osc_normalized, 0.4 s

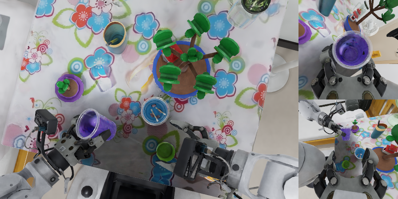R 239 8 215, 7 90 -43, 99 -11 -6, 85. L 230 175 109, 79 -52 -34, -18 -72 67, 76. Camera 281 65 849, 6 0 -100, 24 -97 2

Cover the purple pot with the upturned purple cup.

[0.073, 0.279, 0.024, 0.143, 0.026, 0.023, -0.42, 0.023, 0.001, 0.043, -0.229, 0.044, 0.019, -0.15]
